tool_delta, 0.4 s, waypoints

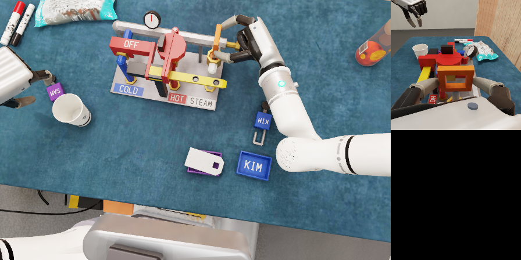R 50 552 326, -95 26 18, 18 0 98, 49, tips -3 63 127, -3 133 134, -9 86 77, -27 85 72, -46 91 69. L -338 565 217, 15 98 14, 71 -21 68, 36, tips -2 67 135, 0 126 143, 10 86 85, 28 87 81, 46 93 78. Camera 755, -1 97 22, 100 1 0

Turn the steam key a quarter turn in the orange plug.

R499499500500500500513t500498500i500502500 L499500500500500500506t500501500i500499500
